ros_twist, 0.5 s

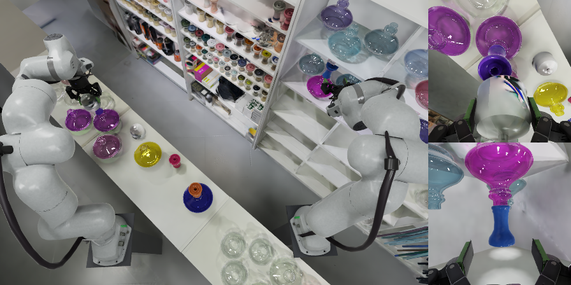R 616 -628 291, 93 -5 -38, 5 100 0, 87. L 576 557 261, -20 0 -98, 12 -99 -3, 76. Camera -149 -26 1308, 41 -1 -91, -4 -100 -1

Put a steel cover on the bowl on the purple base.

right_twist: {linear: {x: 0.000, y: 0.000, z: 0.000}, angular: {x: 0.00, y: 0.00, z: 0.00}}
right_gripper: {position: 0.088}
left_twist: {linear: {x: 0.021, y: 0.021, z: -0.011}, angular: {x: -0.01, y: 0.01, z: 0.00}}
left_gripper: {position: 0.037}
